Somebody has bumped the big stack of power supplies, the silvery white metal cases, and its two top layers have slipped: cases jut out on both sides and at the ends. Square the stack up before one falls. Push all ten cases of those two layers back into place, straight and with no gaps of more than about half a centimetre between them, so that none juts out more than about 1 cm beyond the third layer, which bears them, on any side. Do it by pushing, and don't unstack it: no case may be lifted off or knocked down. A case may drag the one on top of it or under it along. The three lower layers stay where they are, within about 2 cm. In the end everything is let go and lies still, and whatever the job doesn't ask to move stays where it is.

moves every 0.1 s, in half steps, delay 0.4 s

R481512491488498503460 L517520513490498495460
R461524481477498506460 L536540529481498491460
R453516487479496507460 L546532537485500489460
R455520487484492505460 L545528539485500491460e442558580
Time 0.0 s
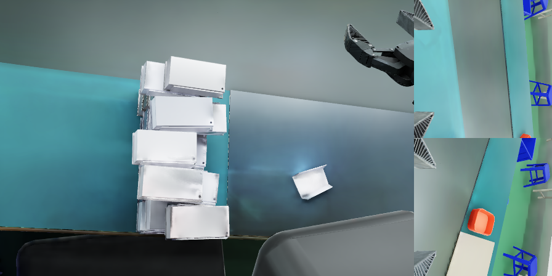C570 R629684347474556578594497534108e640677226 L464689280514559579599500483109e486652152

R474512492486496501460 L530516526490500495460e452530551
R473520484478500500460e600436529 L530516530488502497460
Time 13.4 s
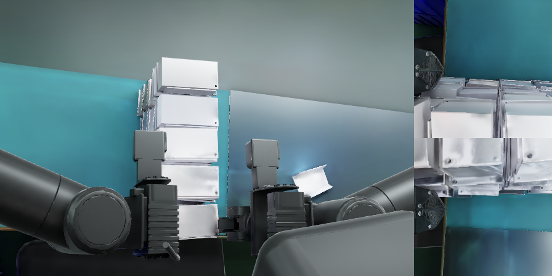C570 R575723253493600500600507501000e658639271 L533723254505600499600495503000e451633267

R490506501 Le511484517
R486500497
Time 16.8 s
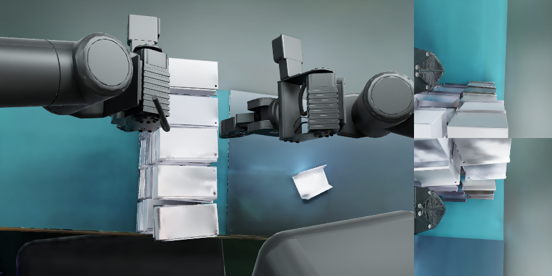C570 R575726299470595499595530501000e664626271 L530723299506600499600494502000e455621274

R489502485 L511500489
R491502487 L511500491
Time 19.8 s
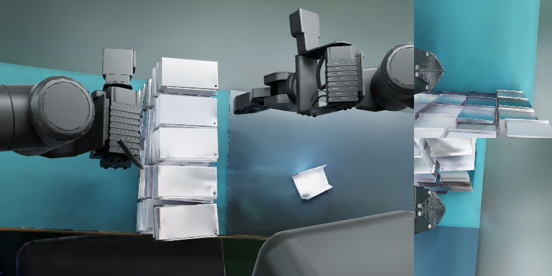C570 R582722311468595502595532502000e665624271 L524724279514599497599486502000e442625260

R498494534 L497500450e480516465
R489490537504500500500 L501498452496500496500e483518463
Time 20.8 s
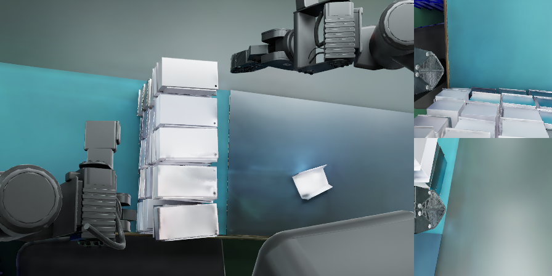C570 R578719329468594507595532504000e656625278 L526722253523597494597477504000e432630244

R463490515e481512509 L539486459496498494500
R451490515504500502500 L550480443495500492500
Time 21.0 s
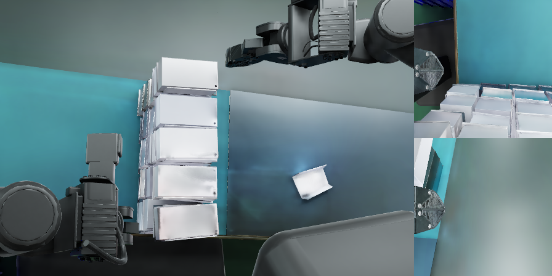C570 R574718332467594507595532504000e654625280 L528721246526596492597475504000e432631241

R449490506 L559484460495500492500
R452494499504500500500 L570486479495500492500
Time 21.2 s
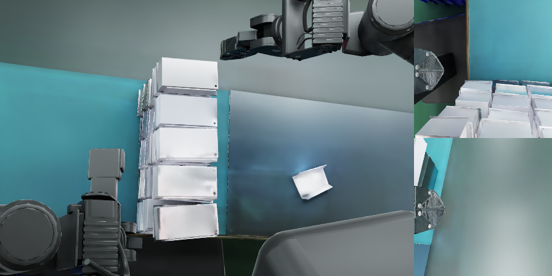C570 R572717334467594509594533504000e652626282 L529720242527596491596474505000e432633240

R448494492504500500500 L573486491497500492500
R451496485 L570492507497500492500e548552529
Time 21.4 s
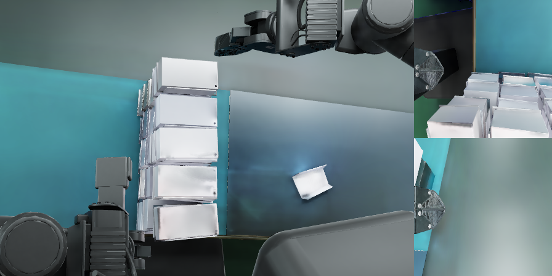C570 R567716335466594510594533505000e650627283 L535718237529595490596471506000e434636241

R453496481504500500500 L569496517496500494500e550548526
R456498477e490522499 L566498527498498494500
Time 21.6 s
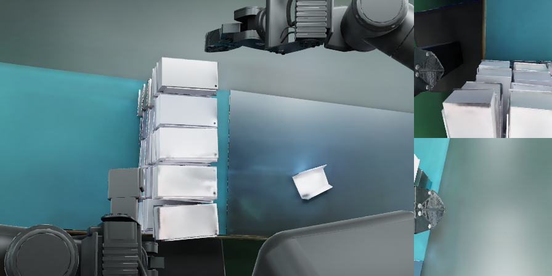C570 R563716335466594511594533505000e648627284 L540717235532594489595469506000e436639243

R471498484e494518498 L545498517
R488500475494500502500 L512502529506500498500
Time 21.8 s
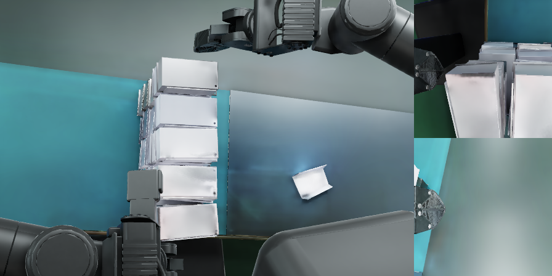C570 R558715334466593512594533505000e646628285 L547715234535593487594466507000e441644248

R500500470490502501500 L493504540512500501500
R504500468488502501500 L489504547514498501500
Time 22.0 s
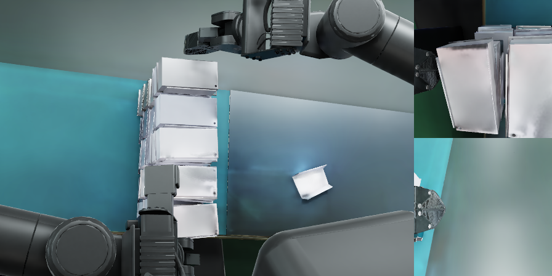C570 R553715332467593513594533506000e644630285 L556715237538592486593463507000e447649251

R505500484492500499500 L494502528508500501500
R503500486494500500500 L494502524508500503500
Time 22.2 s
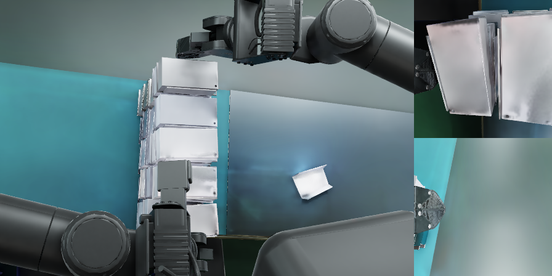C570 R551715329466593512594534506000e644631285 L558714238539591487592462506000e449650253

R503500484494500500500 L494502526508500501500
R501500482494500500500 L494502526508498501500
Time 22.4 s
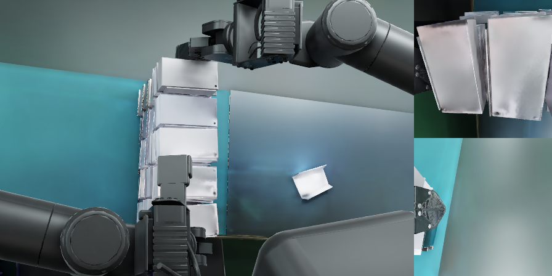C570 R551715326466594508594534504000e644631285 L557715243539592491592462505000e448649253

R503502486494500500500 L492504524506498502500
R503502486 L495504520506498502500
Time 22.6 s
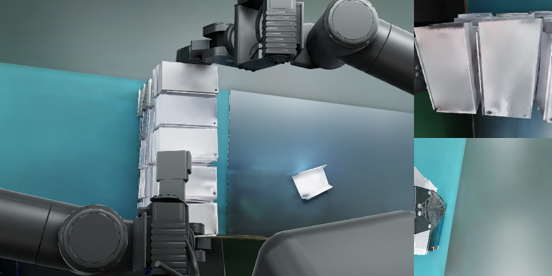C570 R551715325466594506594534503000e644631284 L557715244538592493592462504000e448648253

R505502490496500498500 L495504518
R503502488496502498500 L495504516
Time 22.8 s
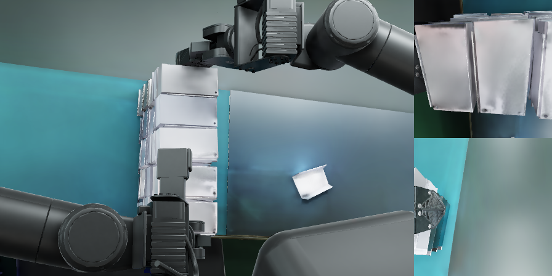C570 R551714323466594504594534503000e644631284 L557714246539592495592461503000e448648253

R501502488496500500500 L493504518504500502500
R501502486494500500500 L492504522506498500500
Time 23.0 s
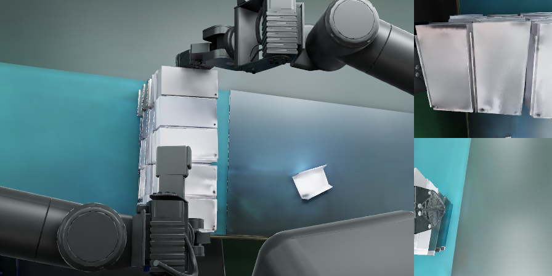C570 R551714322465594503594535502000e644631284 L557714247538592497592462503000e447648253

R503502488 L494504522506498500500
R501502492 L495504516
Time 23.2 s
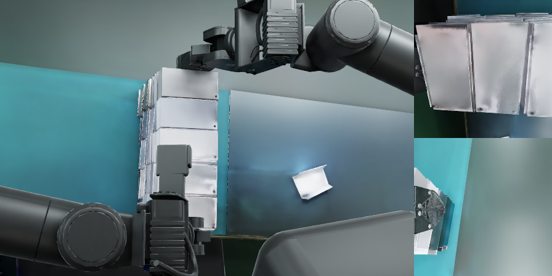C570 R551714322466594503594534502000e645631284 L557714248539592497592462502000e447648253

R501502492 L495504516
R501502492 L495504516
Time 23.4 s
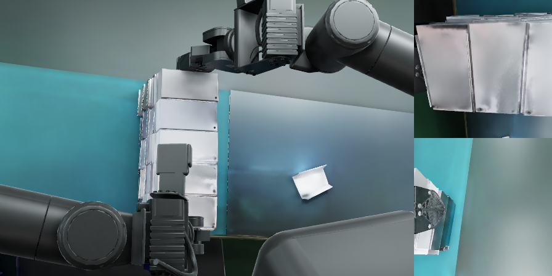C570 R551714321466594501594534501000e645631284 L556714249539592498592461502000e447647253

R501502492 L495504516
R501502492 L495504516
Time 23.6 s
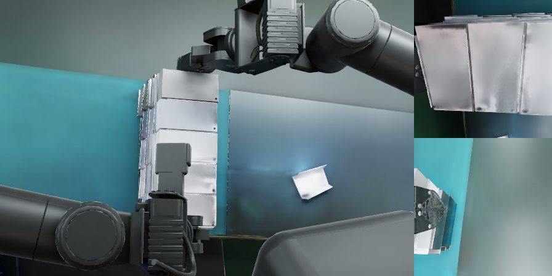C570 R551714321466594501594534501000e645631284 L556714249539592498592461501000e447647253

R501502492 L495504516
R499502492 L495504516
R499502492 L495504516
R499498510 L494498498
R500492528 L495492480
R523472542500500500540 L472476466500498502540
R549454548502502502540 L451462458498500500540
R565454539502502500540 L435460477500500500540
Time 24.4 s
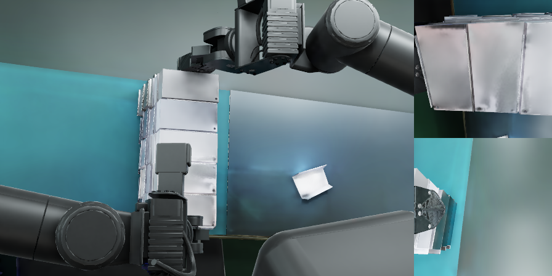C570 R552714321466594501594534500000e644631284 L556714249539592499592461501000e447647253

R566464525502502500540 L437468490500500500540
R557472514502502500540e538492479 L444476500502500502540
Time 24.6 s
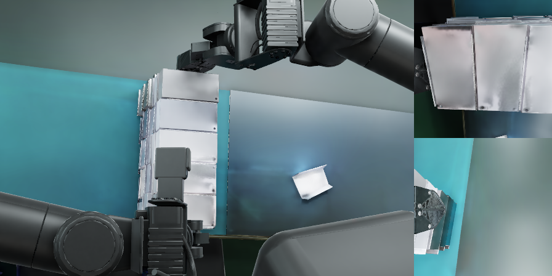C570 R552713322466594499594534501003e643630285 L555713247538592500592462502004e446647252

R547474511502504500540e531496480 L454480501502500502540e460462443
R526486508502502500540 L474488502500500500540e479482462
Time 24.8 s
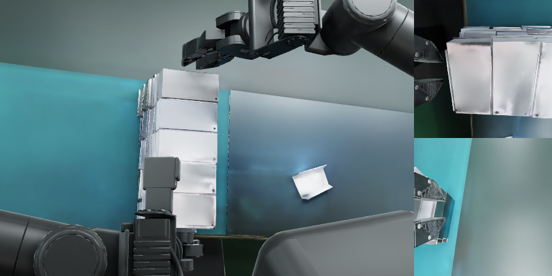C570 R557709326466594499594534502032e646628285 L550709243538592500592462502032e441644247

R522490508500502500533 L478492500500498500533
R524490506500500500521 L476494498500500500521
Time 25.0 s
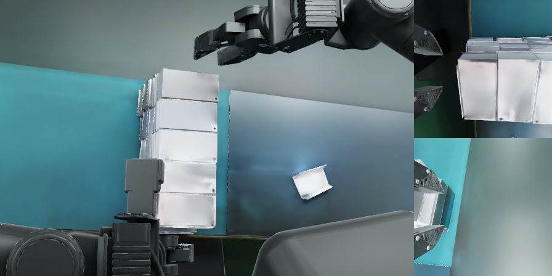C570 R565705327466594499594534502063e650626283 L542705242538592500592462502063e434637240

R527488510502502500510 L476492500500500502510
R523490512 L478494504
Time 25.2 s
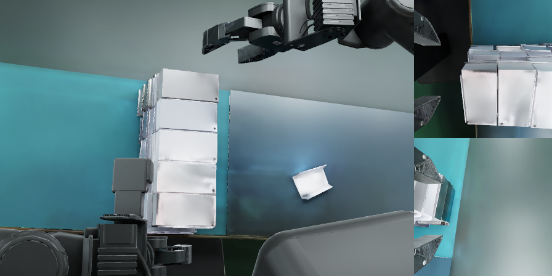C570 R567704328466594499594534501081e652626281 L540704242538592500592462501081e431635237

R517490509 L482494503
R513492509 L486496501
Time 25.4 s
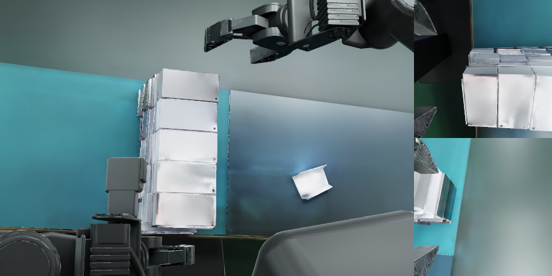C570 R569703327466594499594534501106e653625281 L537703241539592499592461502106e429632233

R513492509 L488496501
R512492507 L488496501
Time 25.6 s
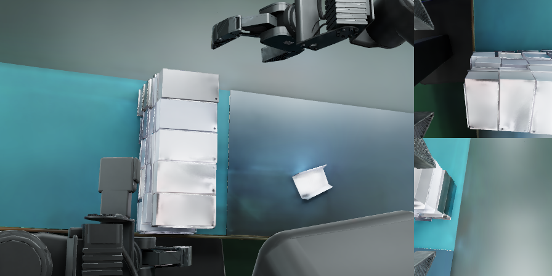C570 R571703328466594499594534501108e654625280 L536703241538592499592462502109e428630231

R511492509 L488496503
R511492509 L490496503
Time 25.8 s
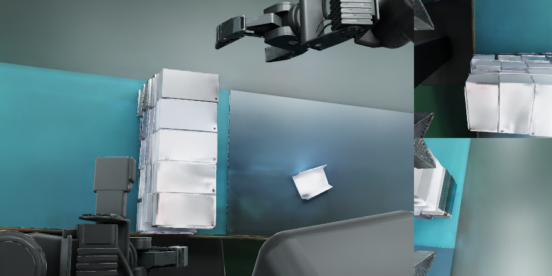C570 R573702328466594499594534501108e655624279 L534702241538593499593462502109e427629229

R507492509 L492498501
R505494508 L496500502
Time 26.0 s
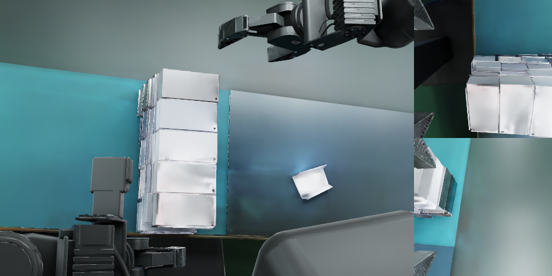C570 R574702328466594499594534501108e656624279 L533702241538593499593462502109e426627228

R504496506
R504496506
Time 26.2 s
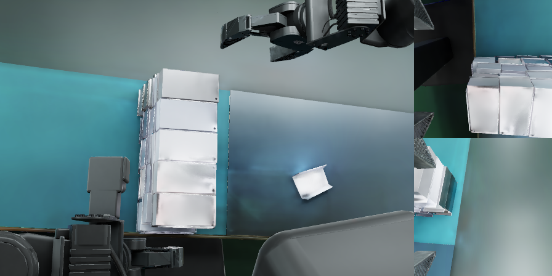C570 R575702328466594499594534501108e656624279 L532701241538593499593462502109e426626227

R502496506
R502496506
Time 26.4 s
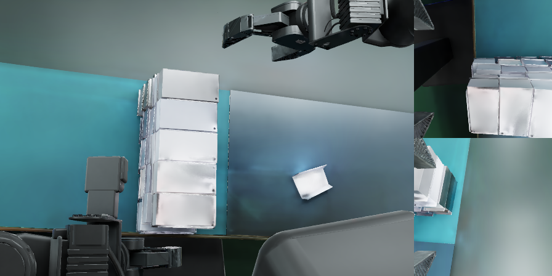C570 R575701328466594499594534501108e656624279 L532701241538593499593462502109e426626226

R502496506
R502498504
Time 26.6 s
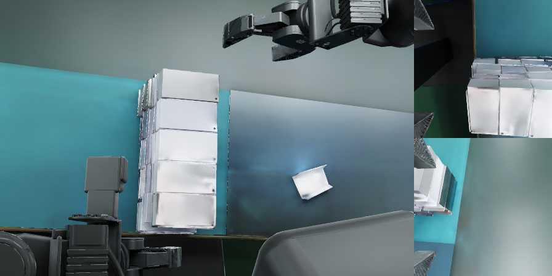C570 R575701328466594499594534501108e656623279 L532701241538593499593462502109e426626226

hold
hold
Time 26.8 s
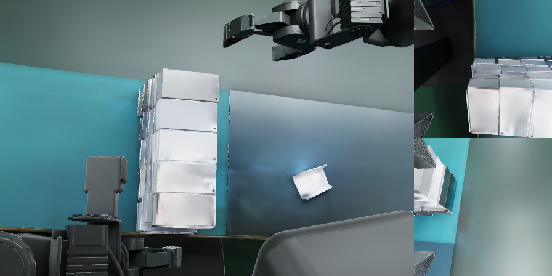C570 R575701328466594499594534501108e657623279 L532701241538593499593462502109e426626226

hold
hold
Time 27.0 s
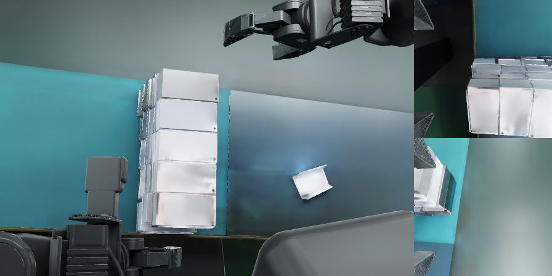C570 R575701329466594500594534501108e657623279 L532701241538593499593462502109e426626226

hold
hold
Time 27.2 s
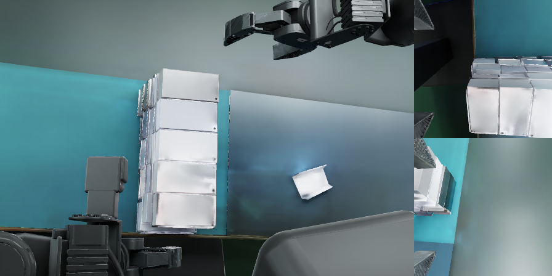C570 R575701329466594500594534501108e657623279 L532701241538593499593462502109e426626226

hold
hold
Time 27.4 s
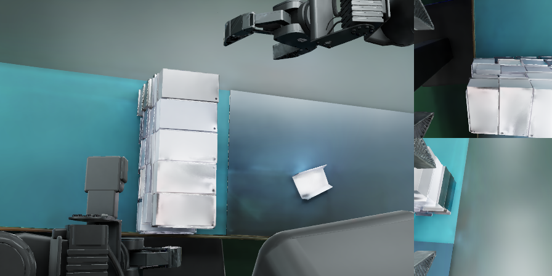C570 R575701329466594500594534501108e657623279 L532701241538593499593462502109e426626226

hold
hold
